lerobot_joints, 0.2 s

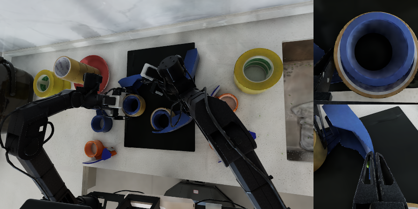R joints 31 135 -86 -32 23 -25, 470 47 75, 41 80 -45, 89 -45 0, 3. L joints -11 123 -79 23 -38 84, 367 144 37, -8 -67 -74, -99 12 1, 92. Camera 277 -211 719, 12 34 -93, -3 -94 -34
{"right_j1.pos": 30.6, "right_j2.pos": 135.4, "right_j3.pos": -86.4, "right_j4.pos": -31.8, "right_j5.pos": 23.2, "right_j6.pos": -25.2, "right_grip.pos": 3, "left_j1.pos": -11.0, "left_j2.pos": 123.3, "left_j3.pos": -79.1, "left_j4.pos": 22.9, "left_j5.pos": -38.1, "left_j6.pos": 84.3, "left_grip.pos": 91}

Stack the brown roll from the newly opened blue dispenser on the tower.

{"right_j1.pos": 30.5, "right_j2.pos": 135.4, "right_j3.pos": -86.2, "right_j4.pos": -31.6, "right_j5.pos": 23.3, "right_j6.pos": -25.3, "right_grip.pos": 0, "left_j1.pos": -11.0, "left_j2.pos": 122.1, "left_j3.pos": -81.4, "left_j4.pos": 27.3, "left_j5.pos": -38.4, "left_j6.pos": 84.9, "left_grip.pos": 51}
